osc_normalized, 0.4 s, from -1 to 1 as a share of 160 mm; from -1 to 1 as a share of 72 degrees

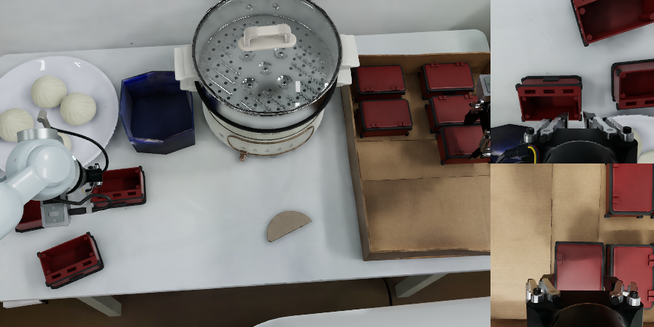R 535 -487 71, 1 8 -100, 100 -5 0, 73. L 509 297 75, 31 0 -95, -4 100 -2, 25. Camera 91 18 1094, 39 -3 -92, -8 -100 0

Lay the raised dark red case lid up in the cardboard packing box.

[-0.008, -0.002, -0.131, 0.000, 0.000, 0.000, 0.29, 0.035, 0.028, -0.177, 0.002, 0.024, 0.006, 0.44]
